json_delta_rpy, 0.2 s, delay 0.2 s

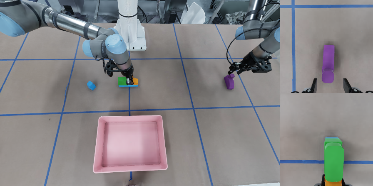R 422 10 50, 0 21 -98, -100 2 0, 31. L 398 681 79, 0 0 -100, -2 -100 0, 59. Camera 807 6 707, -41 7 -91, 6 100 5

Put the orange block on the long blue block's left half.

{"right": {"position": {"x": -0.1, "y": -0.2, "z": -2.2}, "grip": 0.00}}
